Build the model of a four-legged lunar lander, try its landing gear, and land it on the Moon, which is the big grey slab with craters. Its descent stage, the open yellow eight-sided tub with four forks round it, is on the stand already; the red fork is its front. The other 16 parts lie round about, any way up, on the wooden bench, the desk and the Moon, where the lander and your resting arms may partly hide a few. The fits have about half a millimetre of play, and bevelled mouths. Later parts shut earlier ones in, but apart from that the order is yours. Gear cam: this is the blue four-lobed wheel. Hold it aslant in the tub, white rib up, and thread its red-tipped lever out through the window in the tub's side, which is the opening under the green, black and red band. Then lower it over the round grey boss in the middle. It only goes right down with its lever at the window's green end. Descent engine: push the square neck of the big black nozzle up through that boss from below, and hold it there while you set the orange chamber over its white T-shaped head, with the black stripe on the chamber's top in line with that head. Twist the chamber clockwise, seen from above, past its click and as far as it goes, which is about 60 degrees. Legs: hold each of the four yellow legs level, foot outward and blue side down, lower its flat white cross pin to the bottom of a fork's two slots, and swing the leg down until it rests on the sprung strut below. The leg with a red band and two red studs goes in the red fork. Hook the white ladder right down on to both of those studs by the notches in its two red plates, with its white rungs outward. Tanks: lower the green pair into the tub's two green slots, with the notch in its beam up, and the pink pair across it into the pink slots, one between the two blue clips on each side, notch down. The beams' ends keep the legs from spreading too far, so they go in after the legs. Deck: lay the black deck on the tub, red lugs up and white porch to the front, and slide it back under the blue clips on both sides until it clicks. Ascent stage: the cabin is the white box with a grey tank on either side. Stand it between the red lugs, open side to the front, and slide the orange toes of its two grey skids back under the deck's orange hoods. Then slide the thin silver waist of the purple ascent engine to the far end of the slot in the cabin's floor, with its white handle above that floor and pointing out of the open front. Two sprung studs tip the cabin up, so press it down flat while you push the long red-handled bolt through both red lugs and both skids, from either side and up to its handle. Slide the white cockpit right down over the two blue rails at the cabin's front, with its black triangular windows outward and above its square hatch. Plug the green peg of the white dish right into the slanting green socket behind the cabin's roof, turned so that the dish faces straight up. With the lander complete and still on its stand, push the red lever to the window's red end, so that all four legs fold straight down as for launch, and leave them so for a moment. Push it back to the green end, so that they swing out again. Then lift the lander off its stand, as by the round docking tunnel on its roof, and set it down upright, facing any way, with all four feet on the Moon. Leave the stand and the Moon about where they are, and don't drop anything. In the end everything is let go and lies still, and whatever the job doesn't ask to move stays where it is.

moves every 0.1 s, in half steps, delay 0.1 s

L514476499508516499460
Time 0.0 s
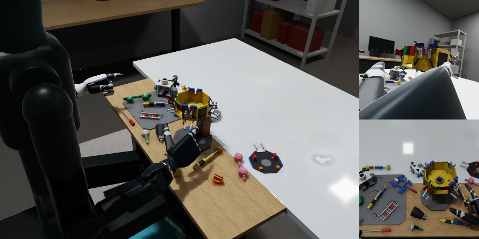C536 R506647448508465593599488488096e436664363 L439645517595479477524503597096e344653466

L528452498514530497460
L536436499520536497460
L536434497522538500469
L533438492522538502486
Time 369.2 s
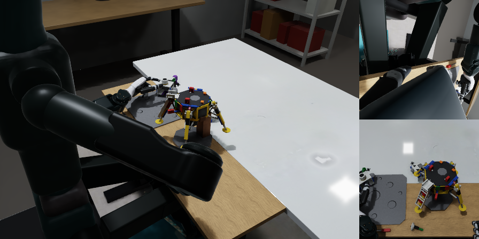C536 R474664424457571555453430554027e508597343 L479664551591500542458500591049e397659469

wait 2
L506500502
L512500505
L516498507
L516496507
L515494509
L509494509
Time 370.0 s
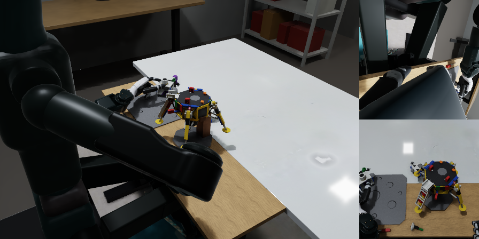C536 R474664424457571555453430554027e508597343 L482664551591500541459501591049e398658470

L509496509
L509498509
L513496509
L509494511
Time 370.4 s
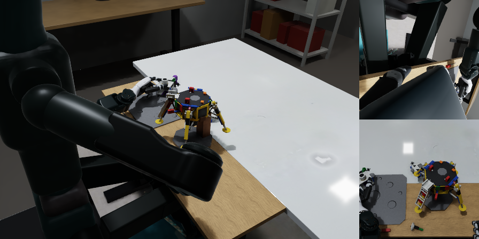C536 R474664424457571555453430553027e508597343 L484665552591500541459501591049e400658471

L503494508
L499496508
L498498506
L498498506
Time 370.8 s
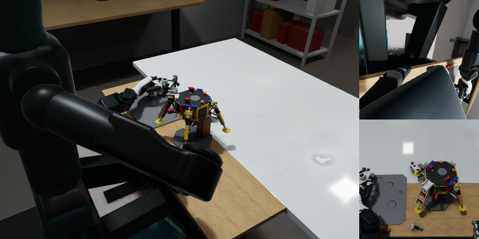C536 R474664424457571555453430554027e508597343 L485664552591500541459501591049e402657472

L496498506
L496498506
L498498504
hold
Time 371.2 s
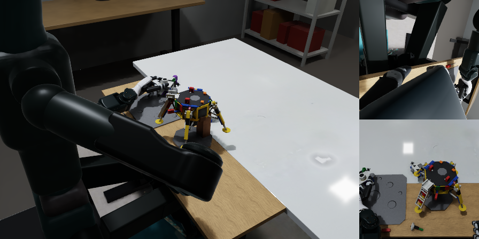C536 R474664424457571555453430554027e508597343 L485664553591500541459501591049e402657472

L500500502502500500460
L500500502500500500460
L500500500500500500473
L500500498500500500479
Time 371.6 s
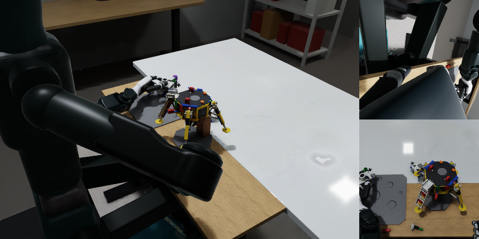C536 R474664424457571555453430554027e508597343 L485664553591499541459500591028e401657472

L500500498500500500478
L500500500500500500478
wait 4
L479492490
L457484481
L461452491504504498490
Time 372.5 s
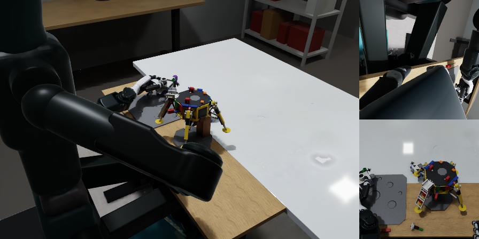C536 R474664424457571555453430553027e508597343 L482662553591499542458500591028e400658472

L480426505508508497490
L503394518515510493490
L512376527519510491490e521492536
L518368521523512492490e532488534
